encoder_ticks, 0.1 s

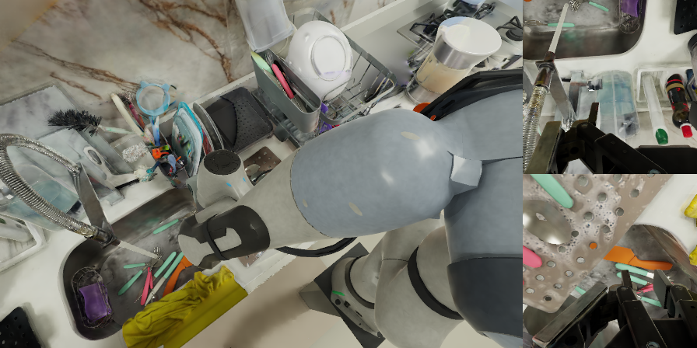R joints 31 0 6 -152 36 159 -44, 357 -26 282, 0 27 -96, -73 66 18, 28. L joints 5 -63 5 -159 2 125 9, 346 352 594, 48 2 -88, 2 100 3, 88. Camera 131 -47 1014, 36 -26 -90, -58 -81 0
2397,2048,2112,313,2461,3855,1549,28,2100,1328,2110,242,2070,3467,2150,88

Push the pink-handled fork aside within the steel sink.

2395,2176,2175,396,2531,3937,1186,28,2100,1328,2110,242,2070,3467,2150,88
